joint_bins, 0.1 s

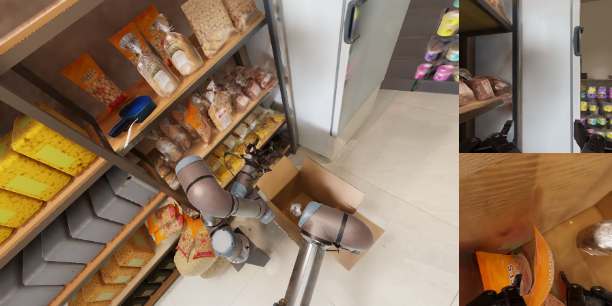R joints 106 -16 102 -167 -82 49, 431 43 297, -18 9 -98, 54 84 -2, 50. L joints 78 -74 146 -253 -64 181, 518 410 983, 97 26 0, 26 -97 0, 80. Camera 165 -101 1802, 18 60 -78, 67 -65 -35

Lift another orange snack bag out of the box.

128 130 127 127 128 128 145 128 128 128 128 128 128 232
